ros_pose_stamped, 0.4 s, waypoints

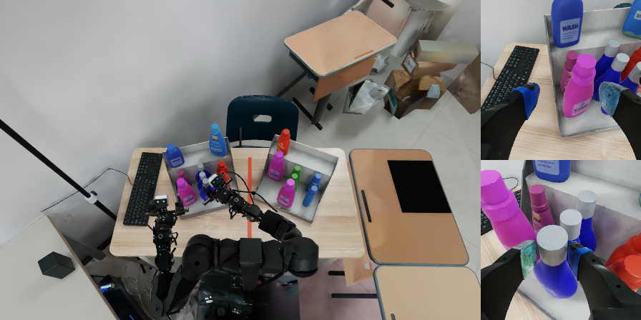R 355 195 226, 61 71 -35, 75 -66 -2, 28. L 256 329 302, 93 13 -35, 14 -99 -1, 60. Camera -180 11 1345, 51 3 -86, 3 -100 -2
right_pose: {position: {x: 0.3554, y: 0.1950, z: 0.2257}, orientation: {x: -0.751, y: -0.335, z: -0.516, w: 0.241}}
right_gripper: {position: 0.0284}
left_pose: {position: {x: 0.2565, y: 0.3288, z: 0.3025}, orientation: {x: -0.819, y: -0.053, z: -0.570, w: 0.042}}
left_gripper: {position: 0.0601}

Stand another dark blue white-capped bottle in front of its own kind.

right_pose: {position: {x: 0.3518, y: 0.2033, z: 0.2095}, orientation: {x: -0.749, y: -0.340, z: -0.516, w: 0.239}}
right_gripper: {position: 0.0000}
left_pose: {position: {x: 0.2564, y: 0.3290, z: 0.3025}, orientation: {x: -0.821, y: -0.048, z: -0.568, w: 0.038}}
left_gripper: {position: 0.0602}
